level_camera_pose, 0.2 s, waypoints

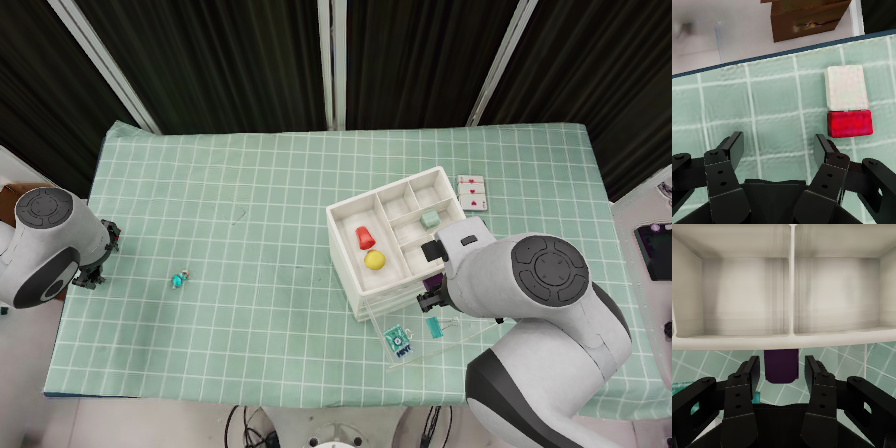R 171 704 169, -7 98 17, 93 0 37, 41. L -506 851 270, -25 97 5, 21 0 98, 62. Camera 875, -1 92 39, 100 2 0
R543676292493598517593500537041 L374713317475597505521500598062

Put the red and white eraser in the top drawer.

R544662288493598517593500537041 L375702328474597503512500599062
